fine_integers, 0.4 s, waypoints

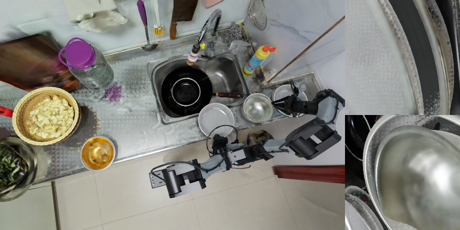R 201 -350 151, 47 52 -71, -49 -52 -70, 21. L 128 -51 61, 67 -20 -72, -71 14 -69, 5. Camera 56 207 1085, 23 -6 -97, -25 -97 0
20131,-35006,15141,-22257,8831,-3435,2111,12807,-5054,6056,-16029,20115,-8570,455

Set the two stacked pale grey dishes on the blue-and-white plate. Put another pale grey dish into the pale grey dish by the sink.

21239,-29508,15528,-23051,5863,-2137,4580,12563,-5100,6462,-15985,20188,-8685,1528
